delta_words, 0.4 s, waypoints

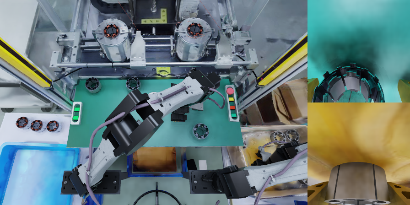R 477 906 -39, -10 87 -48, 98 -1 -21, 59. L 76 717 251, -27 95 16, -3 16 -99, 91. Camera 944, -1 94 34, 100 1 0

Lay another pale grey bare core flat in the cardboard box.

R left 1 down 1 away 2 tipaway 1 close 40 L right 2 up 10 away 2 tipaway 1 tipright 2 open 1
